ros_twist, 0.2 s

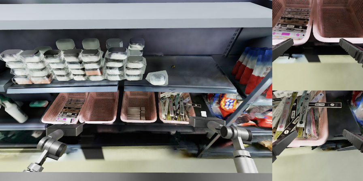R 626 -390 144, 71 -5 -70, -7 -100 0, 92. L 593 399 125, 73 2 -68, 2 -100 -1, 92. Base. Camera 141 0 871, 71 1 -70, 1 -100 0

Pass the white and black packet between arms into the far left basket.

right_twist: {linear: {x: 0.000, y: 0.000, z: 0.000}, angular: {x: 0.00, y: 0.00, z: 0.00}}
right_gripper: {position: 0.092}
left_twist: {linear: {x: 0.000, y: 0.000, z: 0.000}, angular: {x: 0.00, y: 0.00, z: 0.00}}
left_gripper: {position: 0.092}
cmd_vel: {linear: {x: 0.046, y: 0.012}, angular: {z: 0.00}}
